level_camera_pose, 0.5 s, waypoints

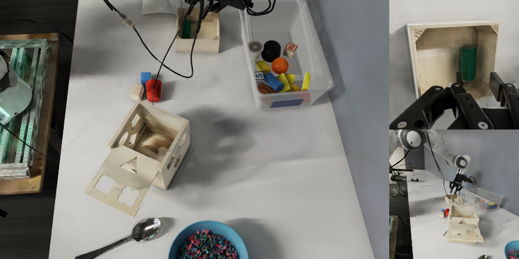R 8 782 790, -36 93 3, -93 -37 5, 40. Camera 884, 0 89 46, 100 0 0
R502696447464593503407463505040

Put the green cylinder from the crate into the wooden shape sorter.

R496715449463593501407463504040
